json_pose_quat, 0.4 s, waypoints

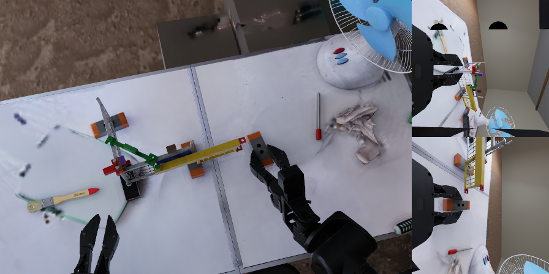R 418 -229 40, 87 3 -50, 4 -100 0, 36. L 358 189 152, 89 -39 -24, -40 -91 -2, 21. Camera 150 21 1112, 32 -11 -94, -33 -94 0
{"right": {"position": [0.418, -0.229, 0.040], "rotation": [0.010, -0.866, -0.016, -0.500], "gripper": 0.036}, "left": {"position": [0.358, 0.189, 0.152], "rotation": [0.119, 0.767, -0.170, 0.607], "gripper": 0.021}}

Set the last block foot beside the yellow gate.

{"right": {"position": [0.429, -0.221, 0.043], "rotation": [0.004, -0.865, -0.008, -0.501], "gripper": 0.000}, "left": {"position": [0.357, 0.188, 0.152]}}
